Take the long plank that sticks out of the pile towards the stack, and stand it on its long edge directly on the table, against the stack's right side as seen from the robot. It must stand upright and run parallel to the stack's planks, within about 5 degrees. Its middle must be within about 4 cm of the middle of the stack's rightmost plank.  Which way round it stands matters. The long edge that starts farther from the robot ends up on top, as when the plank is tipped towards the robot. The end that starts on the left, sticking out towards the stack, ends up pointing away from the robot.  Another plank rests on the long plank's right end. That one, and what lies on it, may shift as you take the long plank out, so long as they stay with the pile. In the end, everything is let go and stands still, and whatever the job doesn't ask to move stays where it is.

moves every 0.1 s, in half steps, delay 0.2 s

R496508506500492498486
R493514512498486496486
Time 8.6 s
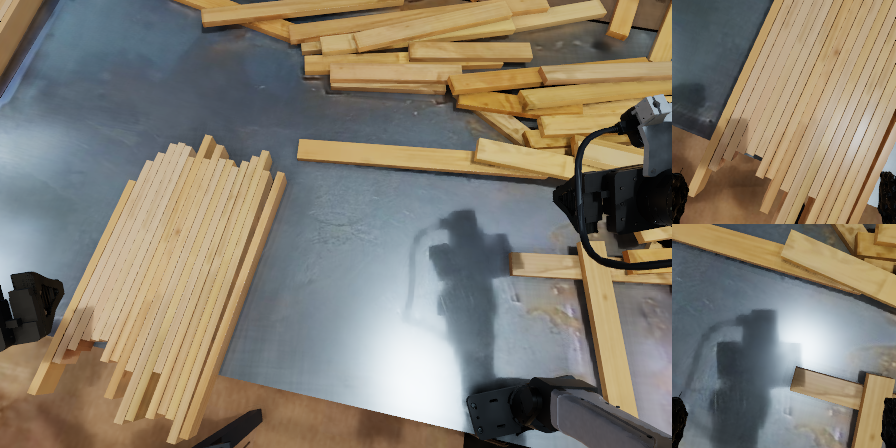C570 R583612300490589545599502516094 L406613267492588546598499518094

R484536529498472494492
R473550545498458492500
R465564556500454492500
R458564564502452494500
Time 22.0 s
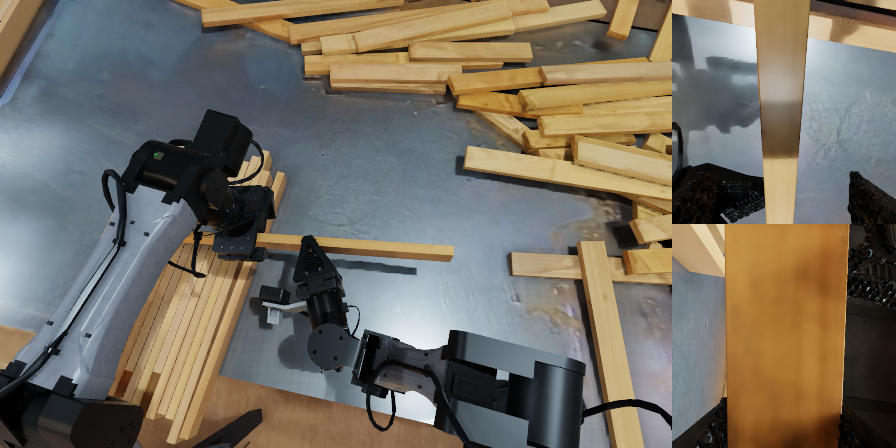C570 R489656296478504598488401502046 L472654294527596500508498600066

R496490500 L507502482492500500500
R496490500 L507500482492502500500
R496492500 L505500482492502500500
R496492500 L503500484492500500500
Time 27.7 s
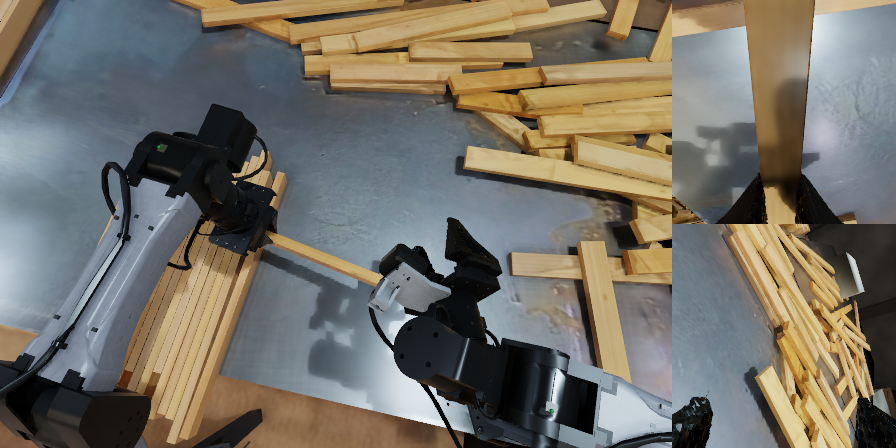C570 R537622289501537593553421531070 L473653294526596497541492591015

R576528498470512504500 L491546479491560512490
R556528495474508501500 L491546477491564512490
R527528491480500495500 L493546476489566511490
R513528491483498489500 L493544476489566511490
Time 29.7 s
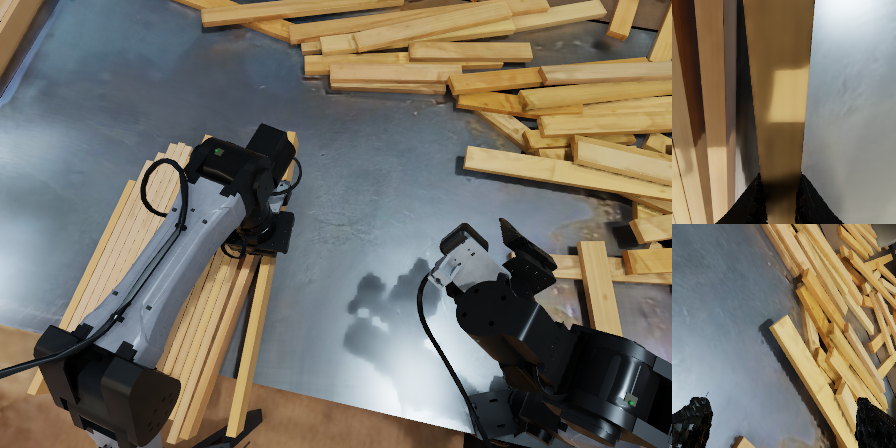C570 R551626289505552585561430539070 L469664293502600490599497484015

L495568488485514511490
L495566488485514511490
L495564486485512509490
L493564484483512511490
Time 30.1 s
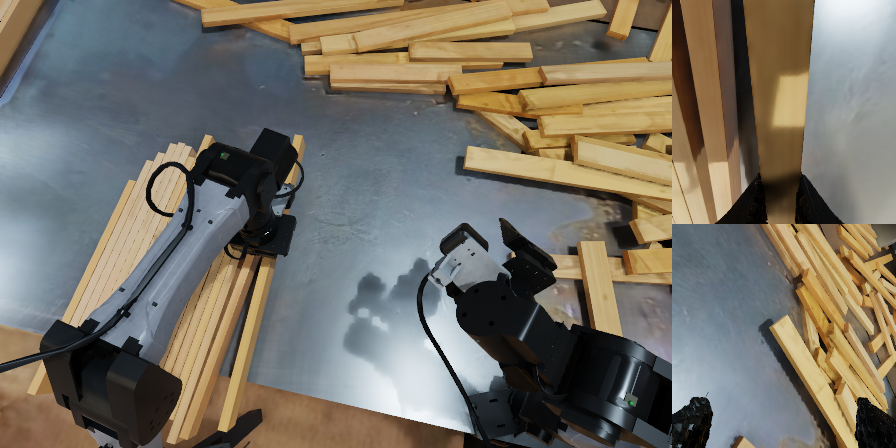C570 R551626289505552585561430539070 L469666294501600491598497481015

L493564484483510511490
L493558484483508511490
L493556484483508511490
L493552482483508511490
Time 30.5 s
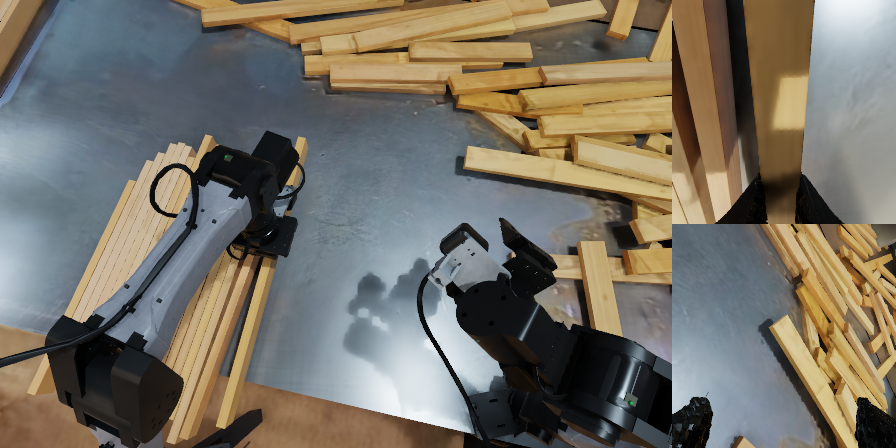C570 R551626289505552585561430538070 L469668295501600491598497479015

L493550482483508509490
L493550482483508509490
L493550482483508509490
L493544482485506509490
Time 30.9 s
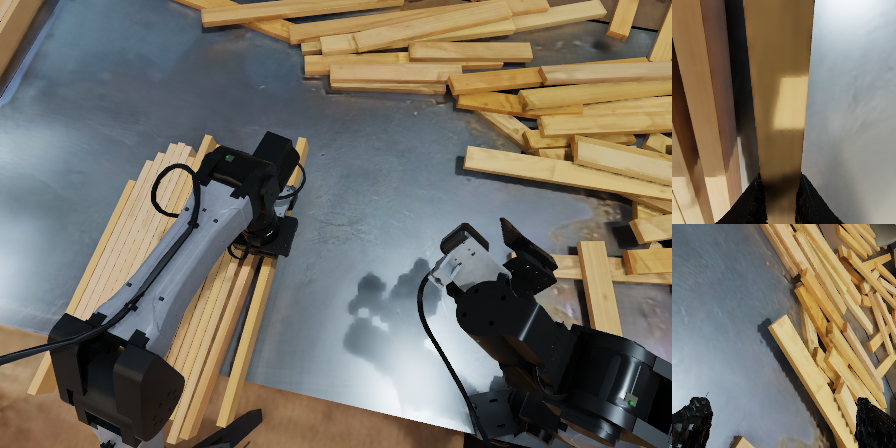C570 R552626289506551586561430538070 L469669295501600491598497478015

L495528484490504507490
L496508492
L498496498
L496496498
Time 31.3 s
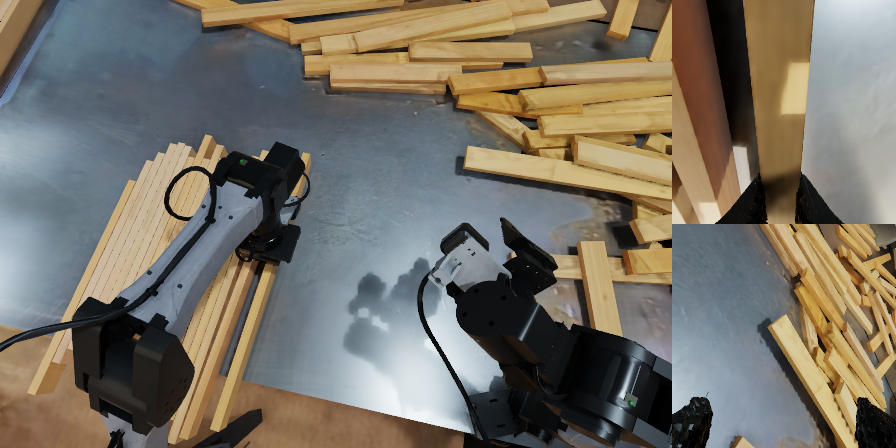C570 R552626289506551586561430538070 L469675293497599484597500476015

L498496498
L498496498
L498496498
L498496498
L498496498
L498496498
L498496498
L498496498
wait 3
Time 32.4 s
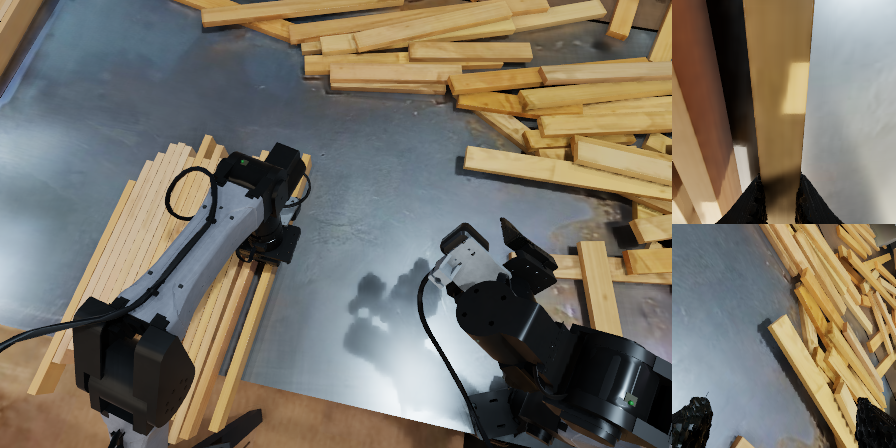C570 R552626289506551586560430538070 L469675292496599484597500475015

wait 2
L494500498
L490504493
L483510483
L477512479
L481506489510502497490
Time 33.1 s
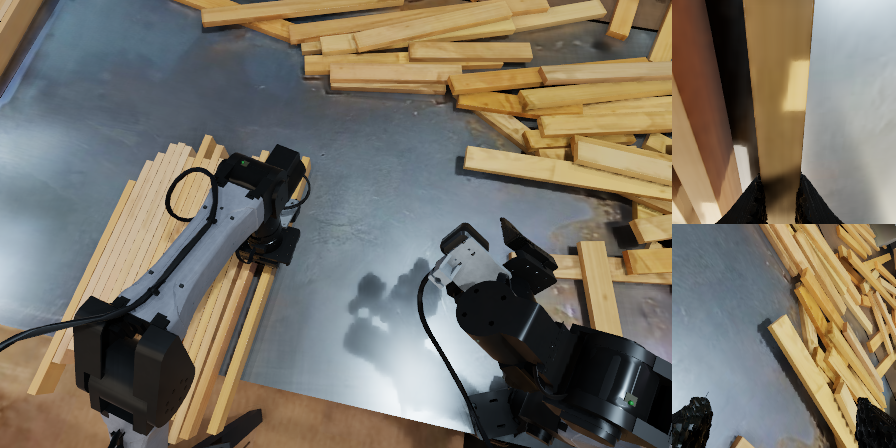C570 R552626289506551586561430538070 L468677291495598482597500475016

L478504491508502496490
L484504499508500496490
L490506505506500496490
L493506510506500496490
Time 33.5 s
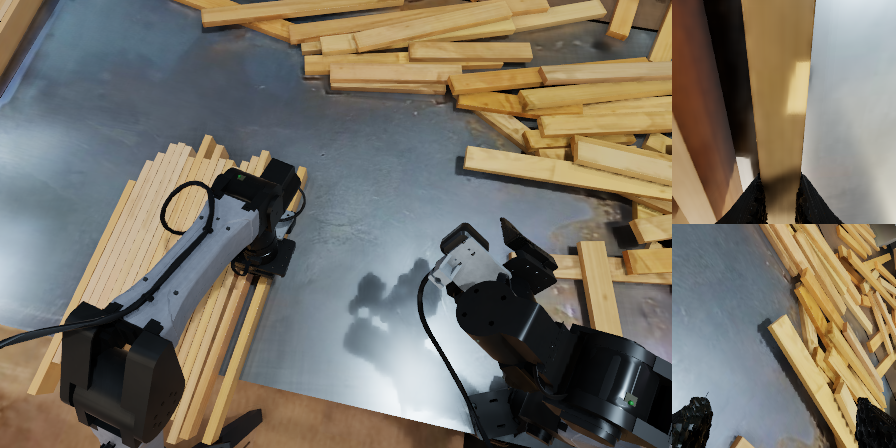C570 R552626289506551586561430538070 L466679287495598482597501475015

L493506510506500496490
L493506510506500496514
L493506510506500496509
L495506510506500496507
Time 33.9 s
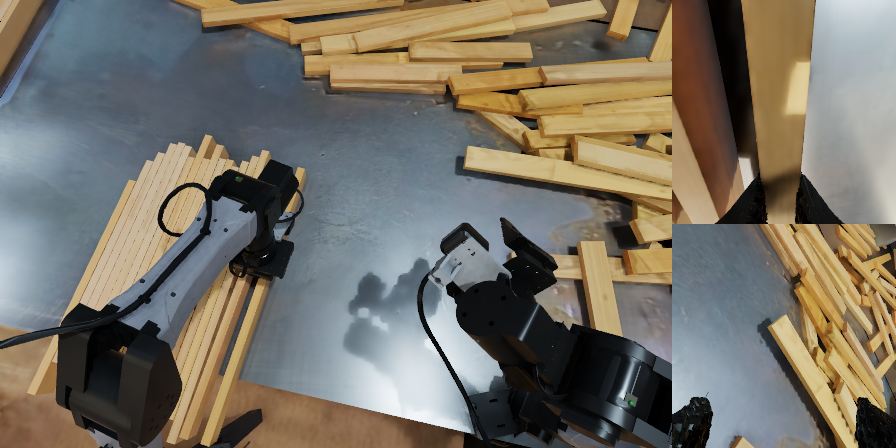C570 R552626289506551586561430538070 L465679287495598482597500475016

L497502514508500496500
L499498514508500496500
L501496512508500496500
L502494508506500498500
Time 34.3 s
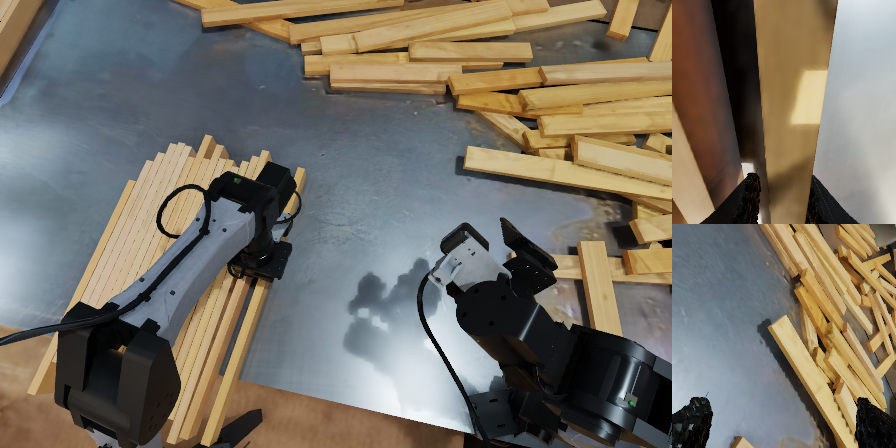C570 R552626289506551586561430538070 L464680287495598482597500475024

L502472506
L500454502
L500442502
L500430500
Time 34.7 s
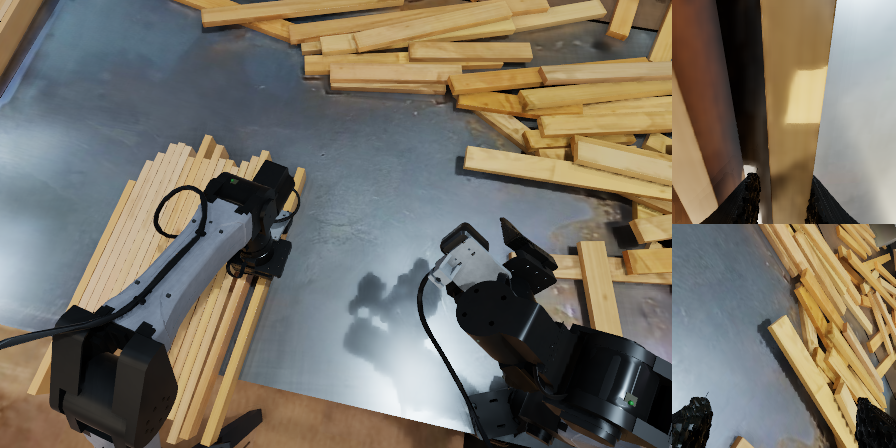C570 R552626289506551586561430538070 L465679288496599485597500475024

L507446478500500506500
L514466457499500512500
L521486439503500522482
L532502428504500528482
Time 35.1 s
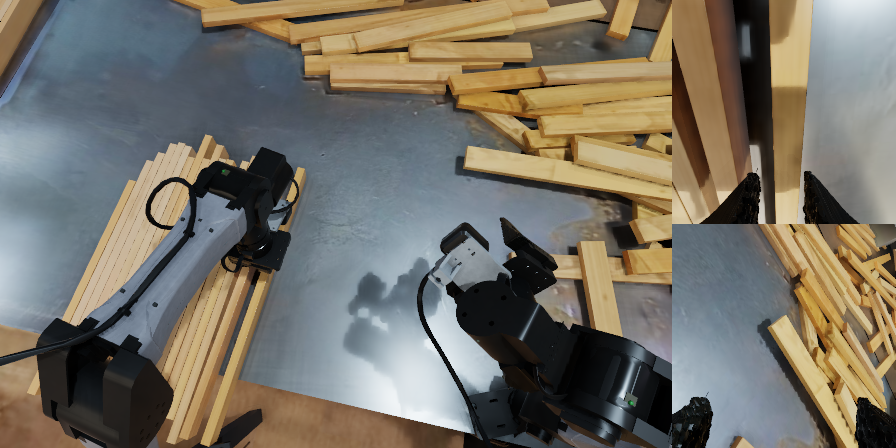C570 R552626289506551586561430538070 L465672290497599489597500475024

L525536447508498533493
L511562477514494533500
L498578500516492529500
L495584510517492525500
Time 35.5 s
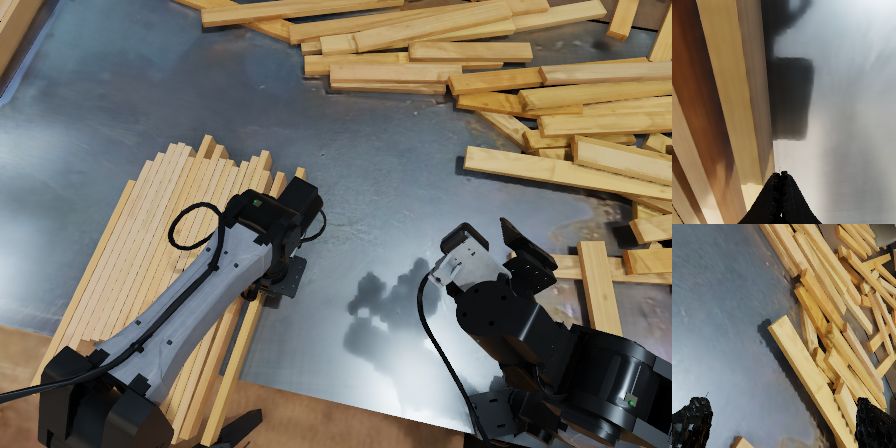C570 R552626289506551586561430538070 L470673279483598492595514471003

L493568514511492519500
L495554510505496512500
L475542513501498510500
L453536511497498510500
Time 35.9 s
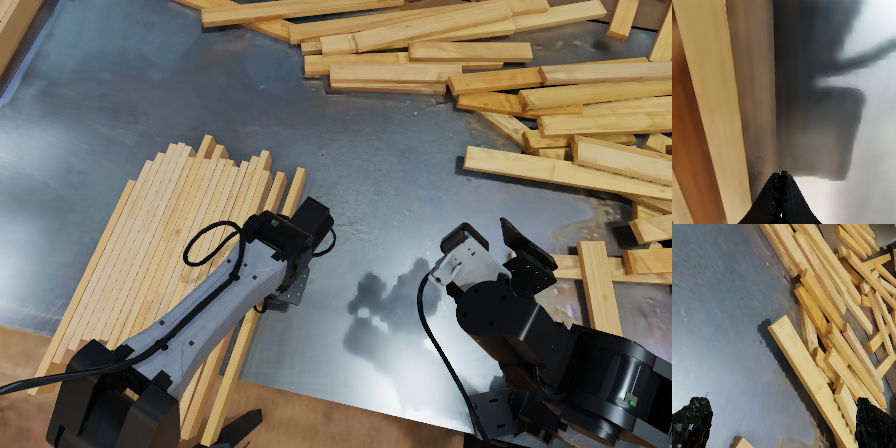C570 R552626289506551586561430538070 L468679280477597498594522475003

L451530509495498510500
L453524511496498508500
L470518506498502508500
L484516499498502508500
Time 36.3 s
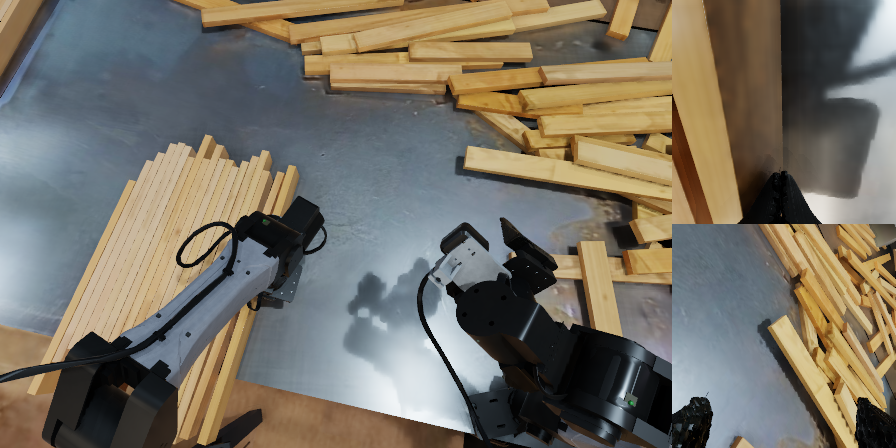C570 R552626289506551586561430538070 L464682282476597499595523477003

L504514492498502508500
L523512489498502506500
L531498486498502506500
L539482484498500506500
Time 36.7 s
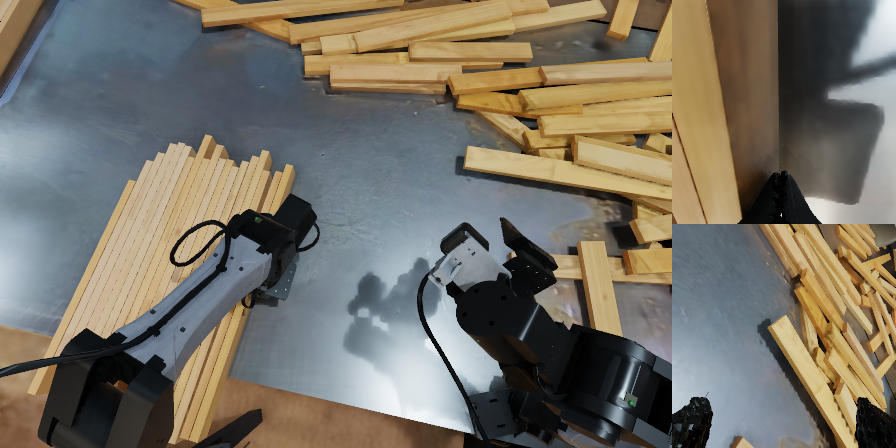C570 R552626289506551586561430538070 L462683282476597499594523477003

L531444488498498508500
L519412491496496508500
L503392488494496508500
L495382480492496508500
